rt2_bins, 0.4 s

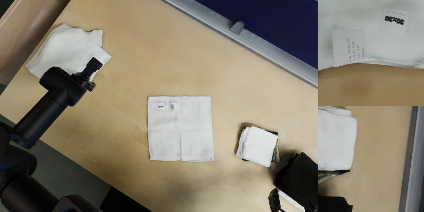R 369 -329 208, 76 22 -61, 27 -96 -1, 108. L 327 617 23, 20 28 -94, -11 -94 -31, 50. Camera 296 193 1015, 11 6 -99, 52 -86 0

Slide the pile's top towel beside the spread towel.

0 128 128 128 128 128 128 0 130 131 129 128 128 128 137
